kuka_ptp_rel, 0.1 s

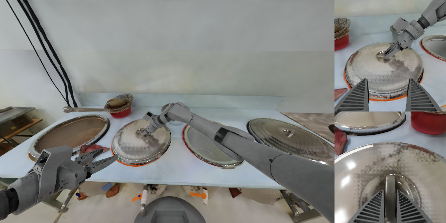R joints 1 -10 -59 -79 25 -54 30, 583 219 54, 23 65 -73, 94 -33 0, 22. L joints 125 8 -62 -164 -45 35 -33, 306 302 195, 80 -30 -53, -35 -94 0, 84. Base. Camera 49 24 605, 84 0 -55, 1 -100 0

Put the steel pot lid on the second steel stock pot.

R: PTP_REL {A1 0.00, A2 0.13, A3 0.00, A4 0.26, A5 0.00, A6 0.50, A7 0.16}
R: GRIP(43.1)
L: GRIP(86.3)
